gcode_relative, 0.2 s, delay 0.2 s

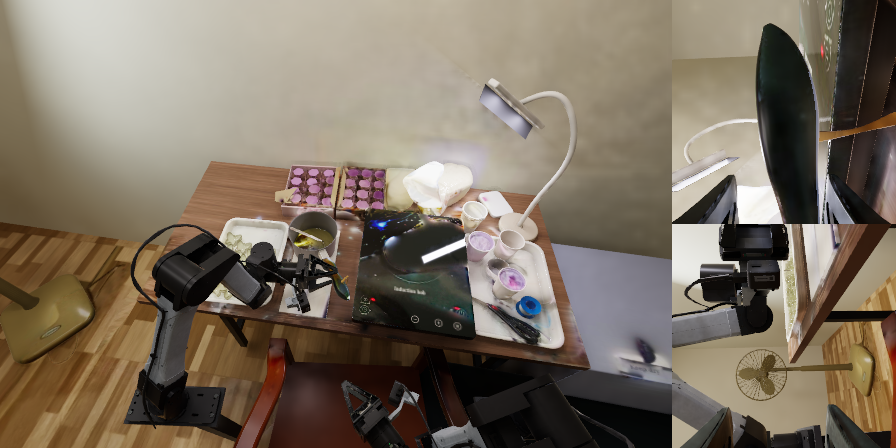R 28 2 85, 77 63 -8, -3 -8 -100, 45. L 298 48 101, -3 -100 0, 3 0 -100, 44. Camera -126 22 847, 62 2 -78, 3 -100 0

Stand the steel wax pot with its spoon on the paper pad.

T1 G91 G1 X0.0 Y0.0 Z-0.4 A-0.2 B0.1 C0.0 S46.0
T2 G91 G1 X0.3 Y-0.2 Z-0.5 A-0.1 B-0.3 C-0.1 S92.5
